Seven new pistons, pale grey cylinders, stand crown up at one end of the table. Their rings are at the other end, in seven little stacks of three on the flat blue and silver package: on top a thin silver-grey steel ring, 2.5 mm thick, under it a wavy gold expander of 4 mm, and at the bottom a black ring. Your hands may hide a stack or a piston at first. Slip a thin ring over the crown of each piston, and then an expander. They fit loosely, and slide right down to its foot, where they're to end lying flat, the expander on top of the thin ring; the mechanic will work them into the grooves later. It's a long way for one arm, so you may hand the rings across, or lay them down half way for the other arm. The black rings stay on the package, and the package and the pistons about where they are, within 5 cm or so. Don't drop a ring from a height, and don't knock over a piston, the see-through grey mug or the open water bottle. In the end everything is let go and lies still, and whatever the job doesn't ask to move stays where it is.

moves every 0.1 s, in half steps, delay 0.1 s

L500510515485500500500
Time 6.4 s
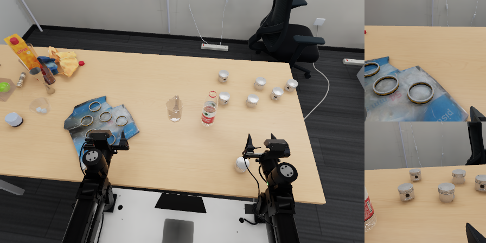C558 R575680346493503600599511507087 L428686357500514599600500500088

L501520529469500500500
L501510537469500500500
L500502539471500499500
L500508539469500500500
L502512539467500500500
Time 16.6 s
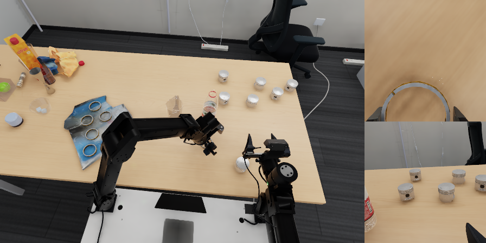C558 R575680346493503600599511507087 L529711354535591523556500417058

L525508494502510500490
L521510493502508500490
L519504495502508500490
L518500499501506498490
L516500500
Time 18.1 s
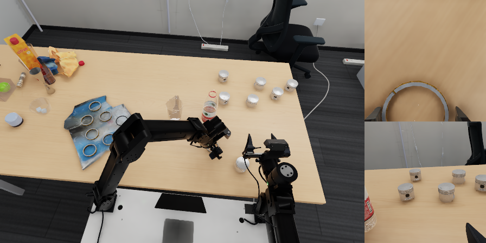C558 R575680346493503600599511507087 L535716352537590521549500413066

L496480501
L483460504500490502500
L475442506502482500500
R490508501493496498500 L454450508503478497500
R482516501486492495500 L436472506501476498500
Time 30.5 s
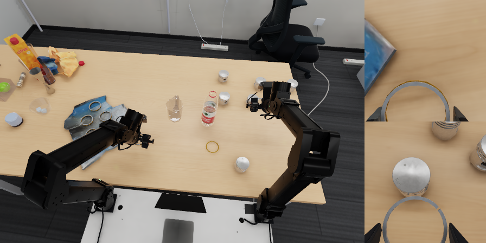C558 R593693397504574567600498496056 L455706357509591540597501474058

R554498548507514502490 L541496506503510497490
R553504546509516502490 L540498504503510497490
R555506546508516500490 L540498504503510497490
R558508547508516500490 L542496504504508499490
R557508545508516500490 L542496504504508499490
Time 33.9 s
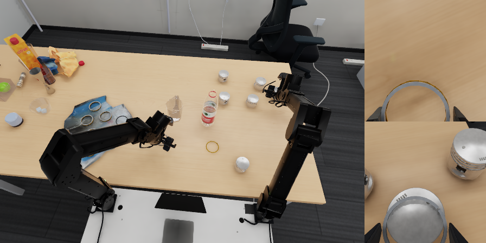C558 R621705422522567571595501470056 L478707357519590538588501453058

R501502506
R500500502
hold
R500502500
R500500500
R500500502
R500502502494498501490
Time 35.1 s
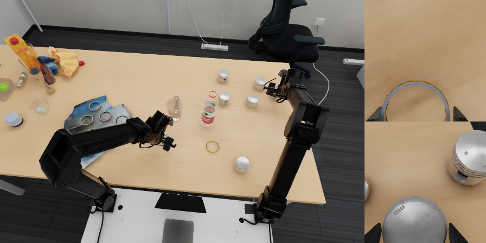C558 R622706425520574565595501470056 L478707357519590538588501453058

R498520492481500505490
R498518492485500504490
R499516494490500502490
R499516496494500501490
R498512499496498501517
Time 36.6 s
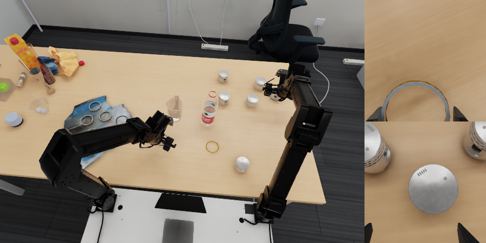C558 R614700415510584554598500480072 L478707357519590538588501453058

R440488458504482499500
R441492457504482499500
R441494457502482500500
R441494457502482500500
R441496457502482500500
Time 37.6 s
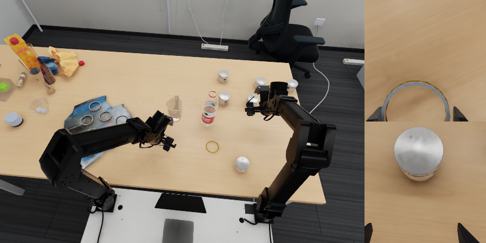C558 R586702390496585553600500507072 L478707357519590538588501453058

R441506457502484500500
R443508455502484500500
R445508454500484500500
R445506456500484500500
R445508454500484500500
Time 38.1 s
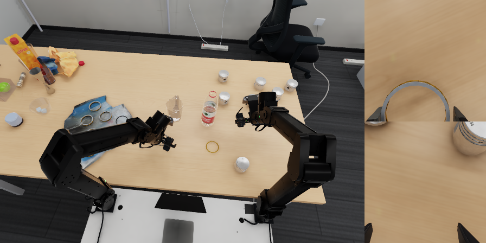C558 R573704379489585551598501520072 L478707357519590538588501453058

R445508454502484500500
R445508454500484500500
R445508454500484500500
R445508454500486500500
R444508452500486500500
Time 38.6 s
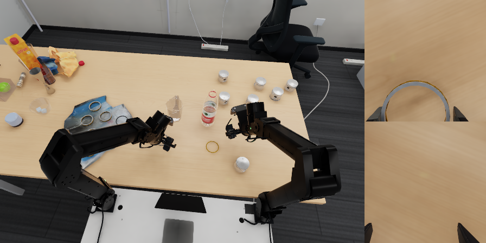C558 R559707367482586549594500534072 L478707357519590538588501453058

R445508454500486500500
R444508452500486500500
R446506452500486500500
R452506457498488500500
R458506463498490500500
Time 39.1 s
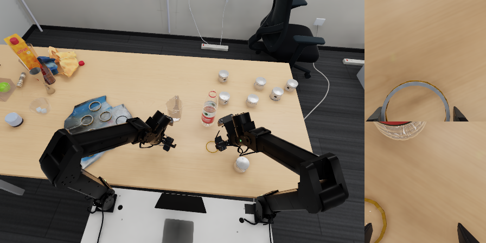C558 R547708356477586546589500545072 L478707357519590538588501453058

R467506469498492500500
R481504482
R486502485500496500500
R483502484
R483502484500496500500
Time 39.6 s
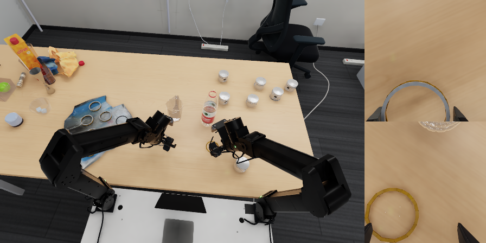C558 R541709351475586544587500550072 L478707357519590538588501453058

R486502487
R486502487500496500500
R487502489
R487502489
R489502488500498502500
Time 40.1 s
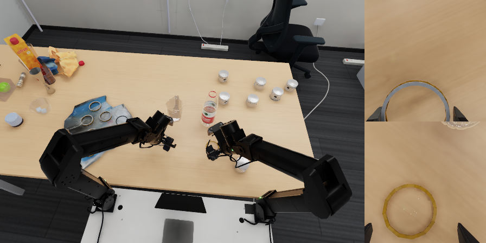C558 R538710349473586543585501552072 L478707357519590538588501453058

R494500493
R497500497
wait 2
R492514508500494500500
R484526519500488500500
R486530516500484500500
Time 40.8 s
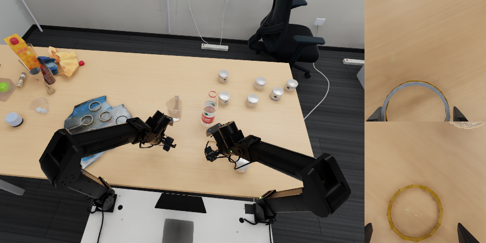C558 R536713349472587542584501554072 L478707357519590538588501453058

R488524511502484501500
R491512506502488501495
R496506501500494500495
hold
hold
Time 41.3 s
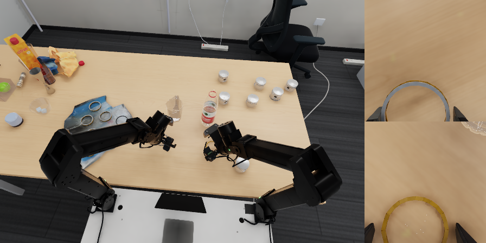C558 R535715351469586541580501560068 L478707356519590538588501453058

hold
hold
R500502498498498500478
R501502498498498500478
R501502498498500500488
R499502496498500500488
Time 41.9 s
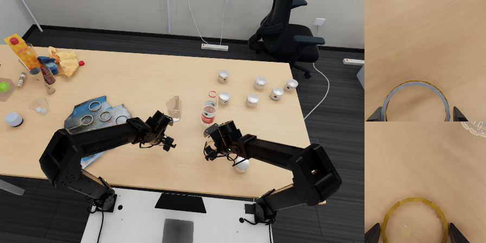C558 R535715351469586540580501560058 L478707357519590538588501453058

R499502496500500500488
R499502496
R500500498
R500488498 L514502498500504500490
R501476498 L526502497500508500490
R511458510502506501490 L535502499500510500490
R521446524507514502490 L537500501502510500490
R538452536506518500490 L537500499502510500490
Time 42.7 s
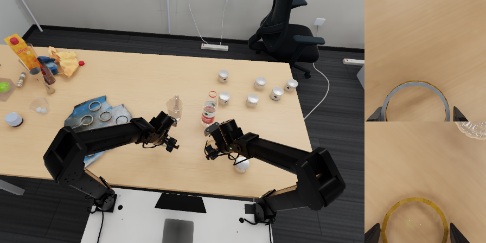C558 R536711351469586541580501560058 L483707356521591537586501450058

R550462543506520500490 L537500499500510500490
R555470546506518500490 L535500501500510500490
R553468546508516500490 L535500499500510500490
R551468547509514502490 L536502497500510500490
R551470547509516502490 L537502499500510500490
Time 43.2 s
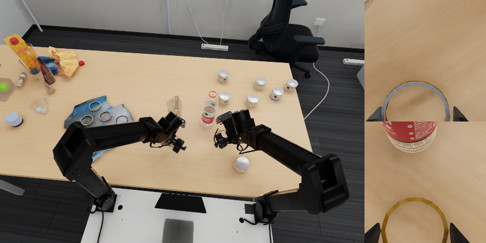C558 R548704360476584548589500546058 L491708356523591535582501443058

R551472547509516502490 L537502499500510500490
R553474546508516500490 L537500499500510500490
R554476548508516500490 L536500497500512500490
R554476548508516500490 L536502497500512500490
R554476548508516500490 L534502497500512500490
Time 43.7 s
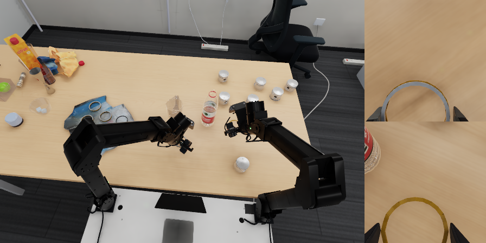C558 R562699371483582555595498532058 L500708355526591533577501436058

R554474550511514501490 L536502497500510500490
R555476552511516501490 L536500497500510500490
R555476552511516501490 L536502497500510500490
R557476553510516499490 L534502495500512500490
R555476552510516499490 L534504495500512500490
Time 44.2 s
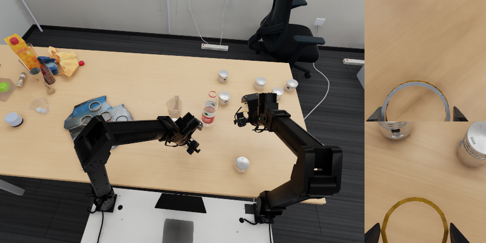C558 R573696380489580559598498520058 L507708355529590532573501431058

R555476552513516501490 L534502495500512500490
R557478553513518501490 L536502497500510500490
R557478553511518501490 L536502497498510500490
R559480553510518499490 L534502495498512500490
R561482552512518499490 L531502494499512502490
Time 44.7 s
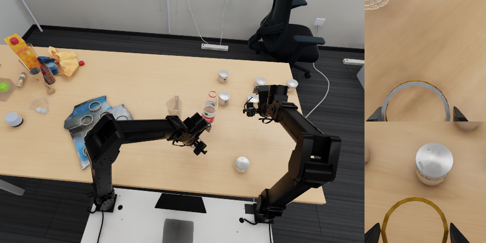C558 R586694391497577564600498507058 L516709354532590529567500426058

R561486552512518499490 L533504493500512502490
R563488552512520499490 L533504493500512502490
R563488552510520499490 L534504495498510500490
R563492552510520499490 L534502495498510500490
R563494552512520499490 L533502493498512500490
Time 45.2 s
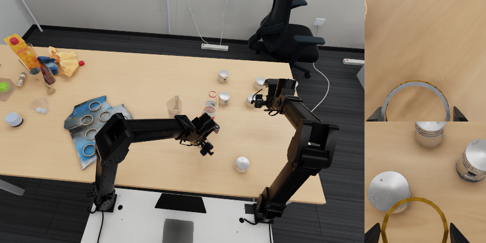C558 R598695402505574567600499493058 L524709354534590527561500421058

R563498552512520499490 L533504493499512502490
R563498552512520499490 L533506493500512502490
R562498550512520499490 L531508494500512502490
R560498547512518497490 L530506494498510500490
R541492533510512498490 L519504495498506500490
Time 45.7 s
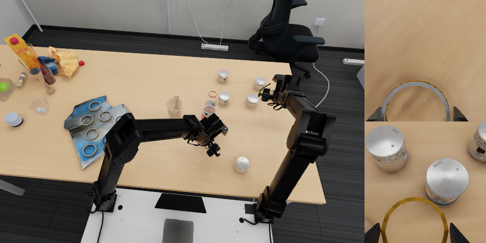C558 R612700413515571569598500478058 L532711353536590523554500416058

R536490528508510498490 L511510495498506500490
R535490530508512498490 L507514496500506502490
R534494526508512498490 L508516498500506500490
R530492521508510498490 L510510498500506500490
R528486520508508498490 L508508498
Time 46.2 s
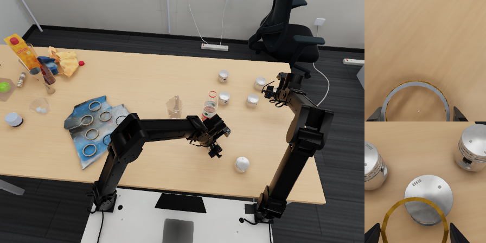C558 R618702418519570569596501473058 L534713353536591522551500414058

R520490515507506496490 L504508499
R513496511507504496490 L504508499
R511500510505504497490 L504510499
R511502510505504497490 L501512498
R511500510505502497490 L501512498
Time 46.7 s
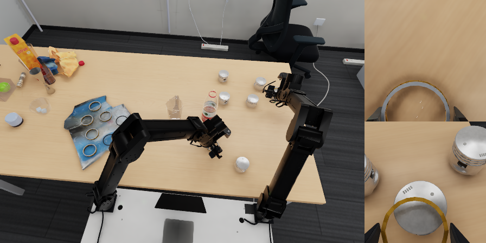C558 R620704420520569569596501471058 L534715353536591522550501414058

R510494508506502499490 L503508497
R510490506 L501504498
R508488506 L501502498
R508488506
R508488506
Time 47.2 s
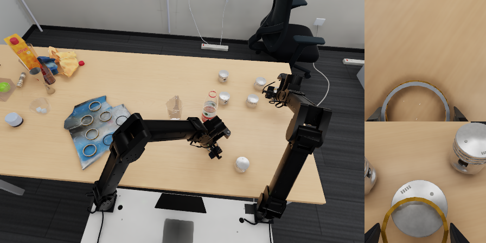C558 R620705420520569570596501471058 L534715353536591522550500414058

R507490504
R505492503
R502494501
R502494501
R500496502
R500496502
hold
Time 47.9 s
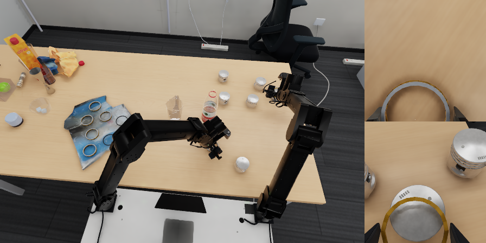C558 R620704421521568571596501470058 L534716353536591521550500413058

hold
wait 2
R503502503 L500500500500500500516
R504504507 L500500500500500500516
R504508509 L500490500500500500511
R504514507 L500480500
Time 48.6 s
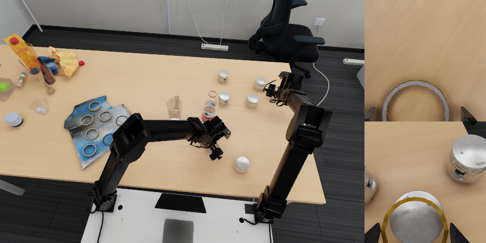C558 R621703422521567571595501470058 L535715353536591521550500413072

R504512507 L494468500500496500500
R504510507 L490458501500492500500
R503510503 L475460506500488500500
R501510498 L460472512500484500500
R500510498 L450486515500484502500
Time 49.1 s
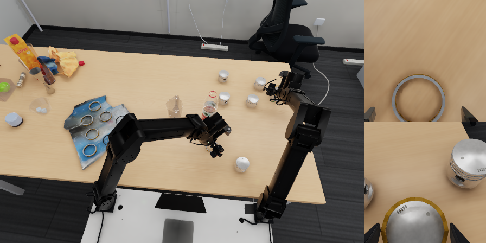C558 R622704424522566572595501470058 L532708353536590523553500415072

R500510498 L447492518500482502500
R500508498 L448492515500484502500
R500510498 L453492516502484500500
R500508500494500501490 L453492516502484500500
R500506502490500502490 L453494516502484500500
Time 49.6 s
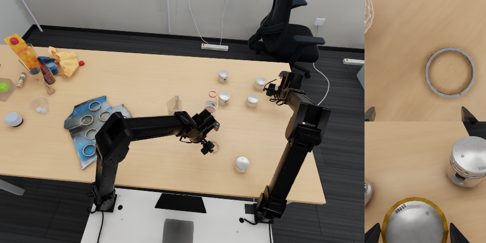C558 R622705424521568570595501470058 L521707356532591526562500422072

R500506502485500504490 L453494516502484500500
R500510502481500505490 L451494519502484500500
R500516498477500506490 L451494519502484500500
R499520494477500506490 L451496517502484500500
R498522492481500505490 L453498516502484500500
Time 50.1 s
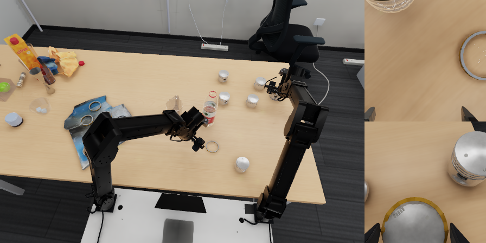C558 R623706425519577561595501470058 L510707359529591530570501429072

R498522492485500506490 L453496516502484500500
R499520494490500502490 L453496516502484500500
R499520496494500501490 L450496515502484500500
R500514498496500501515 L450498515502486500500
R500508498498500500515 L451496517502486500500
